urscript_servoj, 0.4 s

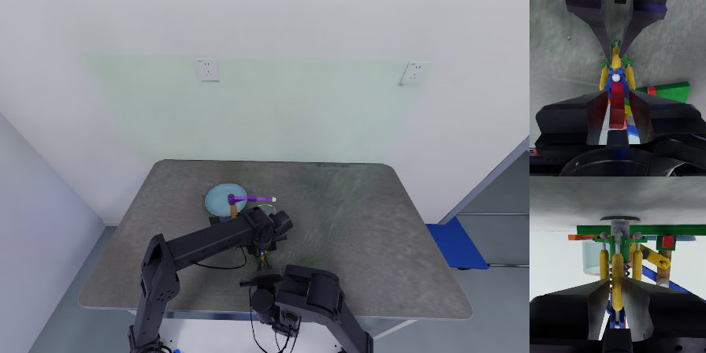R joints 69 126 29 79 61 11, 264 -25 65, 98 13 -16, -13 99 -1, 10. L joints -55 116 103 -68 -17 -65, 288 -18 125, 28 5 -96, -19 98 0, 21. Camera -75 -39 849, 70 1 -71, 2 -100 0
servoj([1.1985, 2.1938, 0.5054, 1.3702, 1.0721, 0.2001]) # right
rq_move(225) # right
servoj([-0.9609, 2.0314, 1.7960, -1.1782, -0.2904, -1.1275]) # left
rq_move(194) # left

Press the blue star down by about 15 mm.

servoj([1.2018, 2.1927, 0.5024, 1.3692, 1.0752, 0.2020]) # right
rq_move(182) # right
servoj([-0.9643, 2.0305, 1.8411, -1.2258, -0.2975, -1.1305]) # left
rq_move(169) # left
